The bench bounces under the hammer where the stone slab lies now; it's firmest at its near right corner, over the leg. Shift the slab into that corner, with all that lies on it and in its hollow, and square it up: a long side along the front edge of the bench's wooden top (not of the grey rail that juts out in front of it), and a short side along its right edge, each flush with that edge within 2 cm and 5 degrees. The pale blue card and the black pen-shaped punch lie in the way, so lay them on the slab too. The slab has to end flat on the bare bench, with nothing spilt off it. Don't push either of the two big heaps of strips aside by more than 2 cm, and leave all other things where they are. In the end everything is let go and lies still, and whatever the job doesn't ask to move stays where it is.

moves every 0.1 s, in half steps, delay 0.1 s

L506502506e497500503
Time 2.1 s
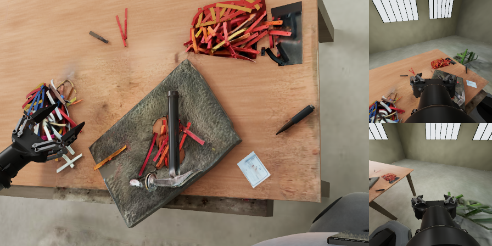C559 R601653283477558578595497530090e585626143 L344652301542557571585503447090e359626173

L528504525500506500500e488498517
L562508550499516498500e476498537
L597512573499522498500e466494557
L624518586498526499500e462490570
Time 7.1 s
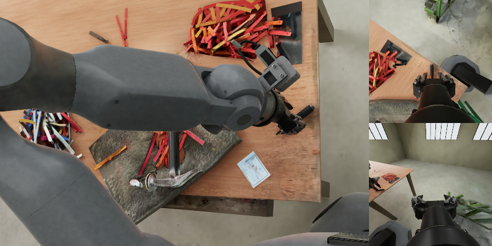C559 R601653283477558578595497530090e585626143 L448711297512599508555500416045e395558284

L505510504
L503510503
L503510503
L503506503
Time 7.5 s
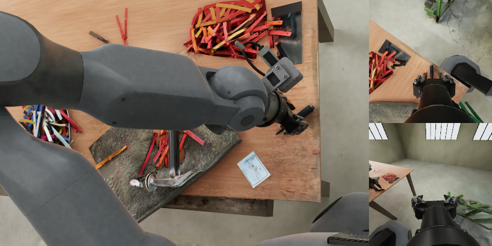C559 R601653283477558578595497530090e585626143 L449714298512599508555500416045e396560286

L503502503
hold
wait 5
L499504502500500500491
L498506501500500500491
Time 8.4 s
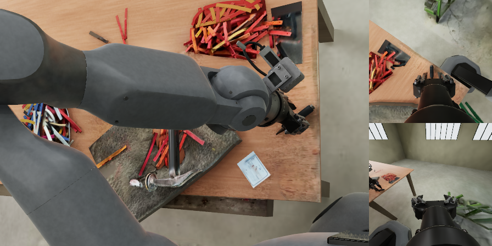C559 R601653283477558578595497530090e585626143 L449714298512599509555501416044e396561287

L498504501500502500466
L498502501500502500470
L498500499500500500481
L498500499499500502493
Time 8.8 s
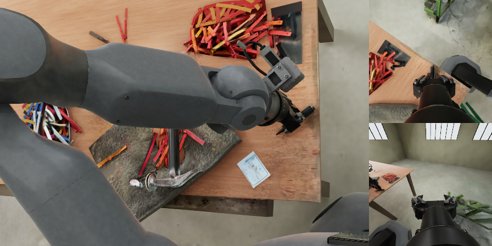C559 R601653283477558578595497530090e585626143 L449715298512599509554501416016e397561287

L498500499499500502493
L498500499500500500493
L494474500
L487446500
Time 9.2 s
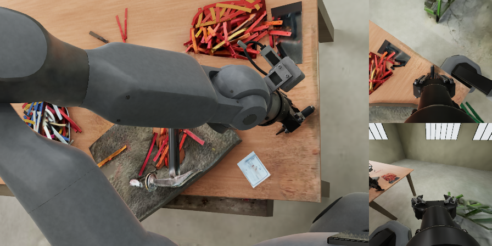C559 R601653283477558578595497530090e585626143 L449715298512599509555501416016e397561287

L467444507
L443458508
L438468506
L438474506e483462453
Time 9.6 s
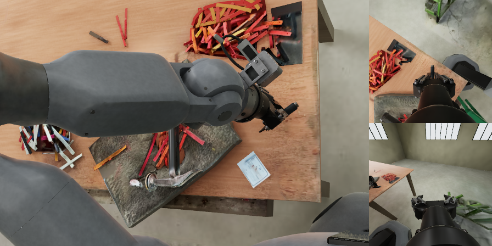C559 R601653283477558578595497530090e585626143 L441705299512599508554500416016e390552277

L433478507e489464455
L429480508
L428480510
L428480511
